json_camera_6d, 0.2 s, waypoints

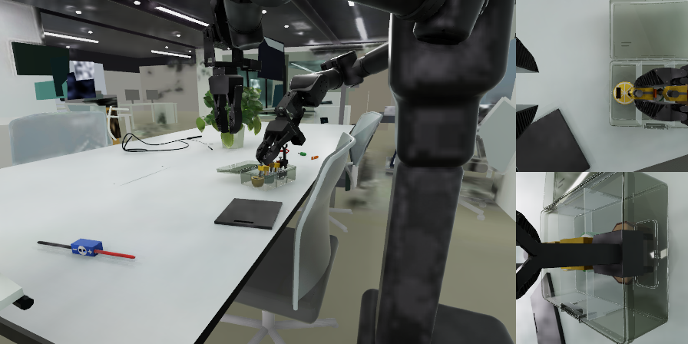R 17 -40 914, -48 81 -33, 73 16 -66, 17. L -81 -119 796, 3 96 29, 73 18 -66, 32. Camera 297, -1 -96 -28
{"right": {"position": [0.017, -0.040, 0.914], "rotation": [0.482, 0.559, 0.674, 0.733, 0.164, -0.660], "gripper": 0.017}, "left": {"position": [-0.081, -0.119, 0.796], "rotation": [0.682, -0.236, 0.693, 0.731, 0.178, -0.659], "gripper": 0.032}}

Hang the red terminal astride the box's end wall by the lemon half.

{"right": {"position": [0.022, -0.049, 0.918], "rotation": [0.482, 0.559, 0.675, 0.733, 0.165, -0.660], "gripper": 0.017}, "left": {"position": [-0.081, -0.118, 0.795], "rotation": [0.682, -0.235, 0.693, 0.731, 0.178, -0.659], "gripper": 0.032}}
